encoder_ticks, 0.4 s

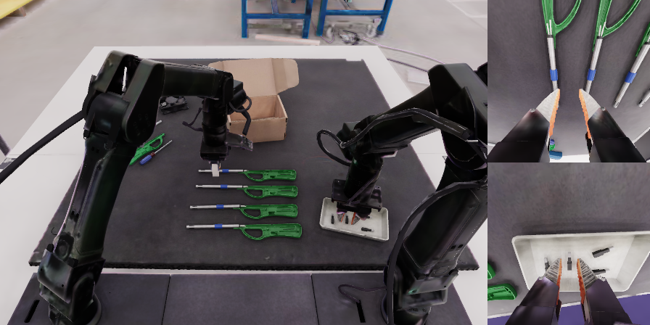R joints 12 94 40 -38 0 23, 229 -252 17, -1 0 -100, -27 -96 1, 23. L joints -29 133 106 -65 0 61, 377 66 43, -6 3 -100, -100 2 6, 30. Camera -220 -7 623, 73 0 -69, 0 -100 -1
2188,3112,2504,1620,2052,2308,23,1715,3564,3249,1306,2046,2738,30

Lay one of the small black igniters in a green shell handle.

2189,3112,2500,1622,2052,2310,23,1793,3379,3046,1357,2044,2756,35
